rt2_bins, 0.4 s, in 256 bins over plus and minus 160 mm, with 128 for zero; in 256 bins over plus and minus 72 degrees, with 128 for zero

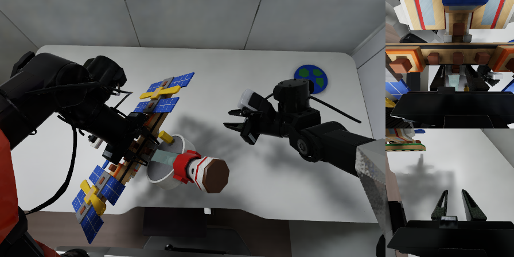R 398 -61 138, 28 74 -62, 93 -36 -1, 30. L 269 118 222, -28 -63 -73, 92 -39 -1, 38. Camera 178 23 690, 32 2 -95, 8 -100 0

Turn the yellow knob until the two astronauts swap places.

0 128 128 128 128 128 128 175 139 128 110 140 123 127 254
